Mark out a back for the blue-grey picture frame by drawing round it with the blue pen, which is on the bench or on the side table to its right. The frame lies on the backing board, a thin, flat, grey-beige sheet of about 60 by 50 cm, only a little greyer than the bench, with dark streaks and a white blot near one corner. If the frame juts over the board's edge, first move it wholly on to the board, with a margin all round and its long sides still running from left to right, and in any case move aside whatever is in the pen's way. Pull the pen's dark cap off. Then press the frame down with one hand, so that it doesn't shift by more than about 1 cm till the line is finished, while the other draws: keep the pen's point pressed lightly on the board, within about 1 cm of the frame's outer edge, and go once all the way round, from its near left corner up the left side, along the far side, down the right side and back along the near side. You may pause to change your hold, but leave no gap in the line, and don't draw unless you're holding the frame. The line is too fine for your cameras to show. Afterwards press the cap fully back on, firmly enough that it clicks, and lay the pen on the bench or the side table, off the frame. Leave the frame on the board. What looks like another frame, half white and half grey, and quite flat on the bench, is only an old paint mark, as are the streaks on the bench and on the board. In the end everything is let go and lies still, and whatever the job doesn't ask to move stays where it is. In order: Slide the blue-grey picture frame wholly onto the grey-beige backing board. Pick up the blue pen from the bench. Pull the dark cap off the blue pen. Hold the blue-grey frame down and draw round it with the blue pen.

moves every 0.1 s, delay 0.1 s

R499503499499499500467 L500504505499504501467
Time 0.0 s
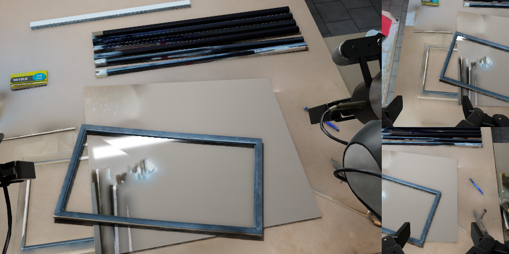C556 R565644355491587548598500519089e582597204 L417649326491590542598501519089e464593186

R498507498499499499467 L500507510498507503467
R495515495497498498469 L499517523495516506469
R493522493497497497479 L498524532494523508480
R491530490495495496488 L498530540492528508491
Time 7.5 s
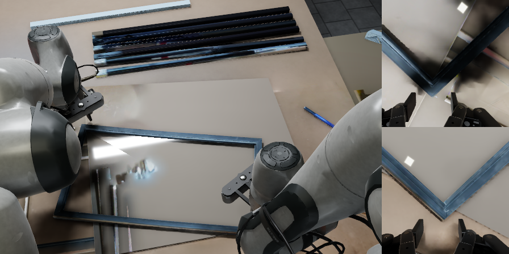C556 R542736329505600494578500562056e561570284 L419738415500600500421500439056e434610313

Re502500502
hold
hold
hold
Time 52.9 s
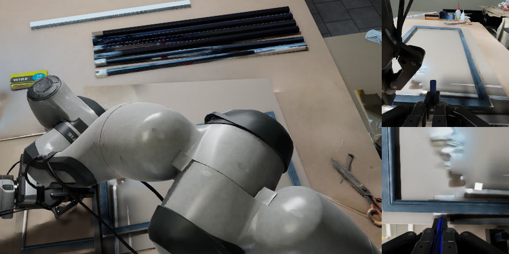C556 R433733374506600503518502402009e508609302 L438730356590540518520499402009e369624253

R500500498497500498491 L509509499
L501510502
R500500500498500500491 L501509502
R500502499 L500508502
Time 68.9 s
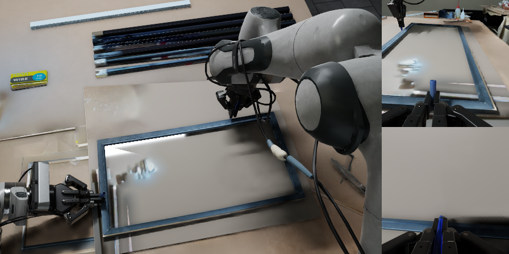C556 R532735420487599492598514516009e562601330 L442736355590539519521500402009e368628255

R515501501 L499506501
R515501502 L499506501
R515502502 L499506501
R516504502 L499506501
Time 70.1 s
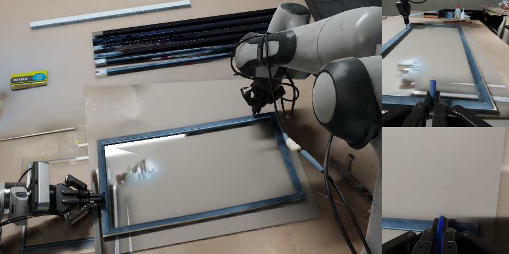C556 R549735423487599492598514516009e568601331 L442736355590539519521500402009e368628255

R515500502 L499506501
R515502502499499499491 L499506501
R514500502500499497491 L499506501
R514498502500507496491 L499506501
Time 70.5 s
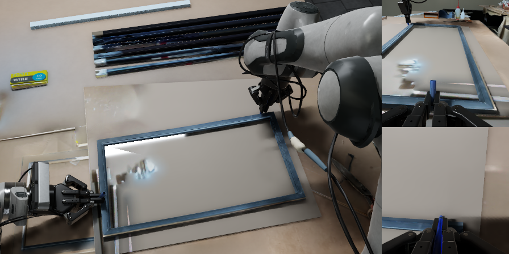C556 R554735424488599491598514517009e569602331 L442736355590539519521500402009e368628255

R513498502500515495491 L499506501
R512497501500516495491 L499506501
R509498501500514496491 L499506501
R506500500500510497491 L499506501
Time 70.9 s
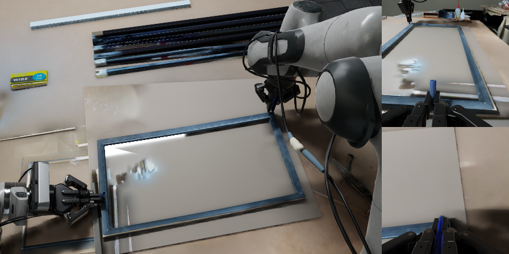C556 R560735425492599493600508498009e569601331 L442736355590539519521500402009e368628255

R506500500500508498491 L499506501
R506501500500509498491 L499506501
R508501500500510497491 L499506501
R506501500500507497491 L499506501
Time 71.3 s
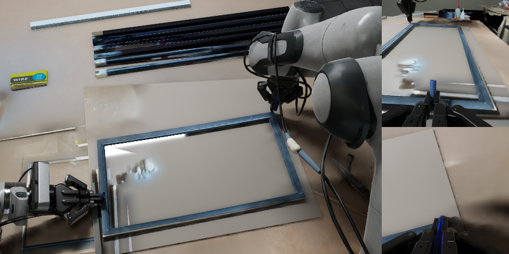C556 R562735425494600494599505484009e567601331 L442736355590539519521500402009e368628255

R503501500499526497491 L499506501
R501501500498546496491 L499506501
R500501500498552496491 L499506501
R498503499497552496491 L499506501
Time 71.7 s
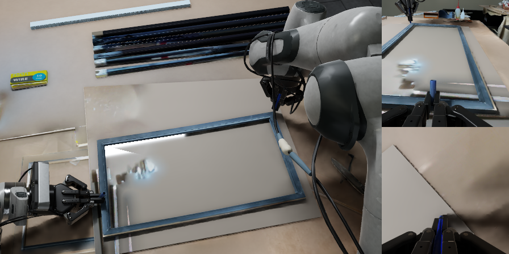C556 R563735426495600494580500440009e564601331 L442736355590539519521500402009e368628255

R499502499497552497491 L499506501
R499500499497552496491 L499506501
R499500499498529497491 L499506501
R499500498499507499491 L499506501
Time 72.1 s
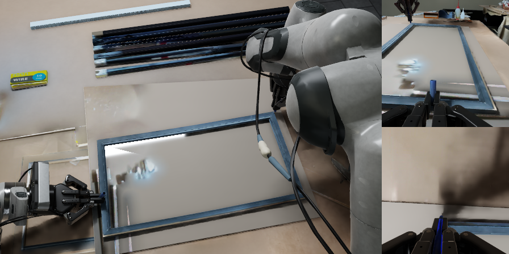C556 R563735426496600494521495402009e559602331 L442736355590539519521500402009e368628255

L499506501
L499506501
L499506501
L499506501
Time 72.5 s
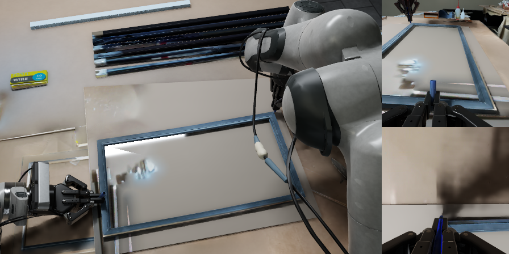C556 R563735426496600494517495402009e558602331 L442736355590539519521500402009e368628255

L499506501
R499499499 L499506501
L499506501
L499506501
L499506501
L499506501
R500500497502500500491 L499506501
R500500494503500501491 L499506501
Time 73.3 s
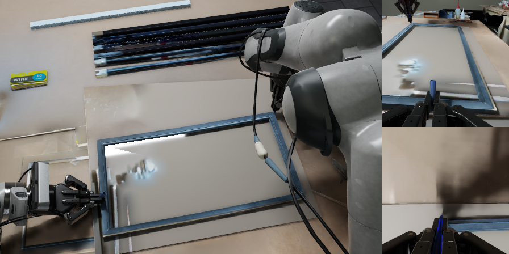C556 R563735426496600493517494402009e558602330 L442736355590539519521500402009e368628255

R502500489505500501491 L499506501
R504501486506500502491 L499506501
R504500485507500503491 L499506501
R504500484507500503491 L499506501
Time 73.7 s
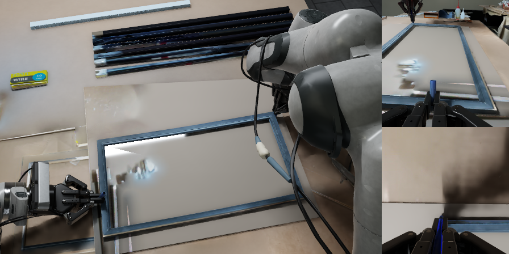C556 R564735421494600500517501402009e559597327 L442736355590539519521500402009e368628255

R504499484506500502491 L499506501
R503500486505500502491 L499506501
R503501486504500501491 L499506501
R504502487504500501491 L499506501
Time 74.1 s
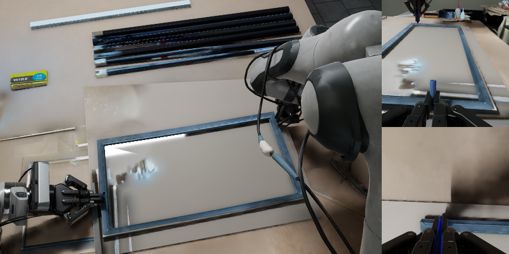C556 R565735415492599508517509402009e561592322 L442736355590539519521500402009e368628255

R504502486504500501491 L499506501
R504502485 L499506501
R504500485 L499506501
R504500485 L499506501
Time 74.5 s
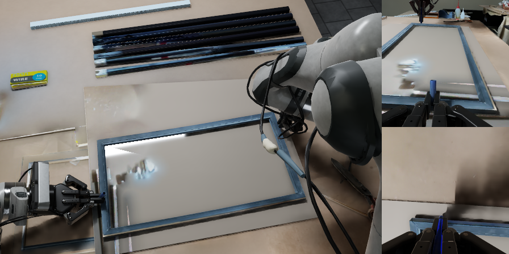C556 R566735410491599512517513402009e562589320 L442736355590539519521500402009e368628255

R504500486 L499506501
R504499487 L499506501
R504500487 L499506501
R504501487 L499506501
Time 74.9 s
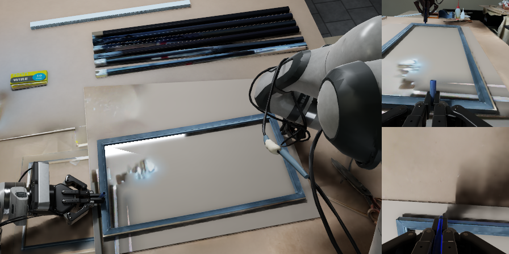C556 R567735404491599511517513402009e563586317 L442736355590539519521500402009e368628255

R504502487 L499506501
R504502486 L499506501
R504502485 L499506501
R504502485 L499506501
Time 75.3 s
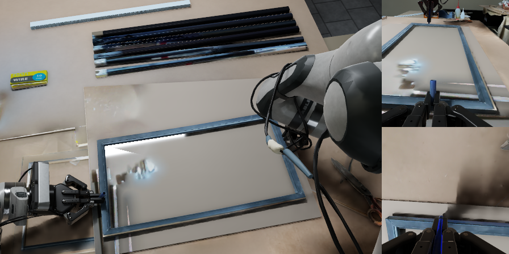C556 R568735399491599512517514402009e564585315 L442736355590539519521500402009e368628255

R504503485 L499506501
R504505485 L499506501
R505506484 L499506501
R505505483 L499506501
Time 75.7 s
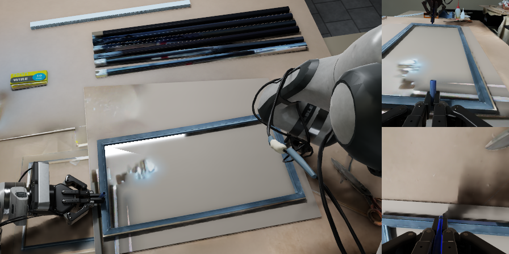C556 R568735394491599513517514403009e565583312 L442736355590539519521500402009e368628255

R506505481 L499506501
R505505481 L499506501
R505502481 L499506501
R507502478 L499506501
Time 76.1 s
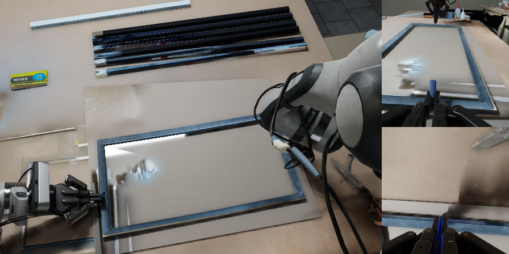C556 R569735390490599512517514403009e566581310 L442736355590539519521500402009e368628255

R507502476 L499506501
R504503485 L499506501
R503503488 L499506501
R504503484 L499506501
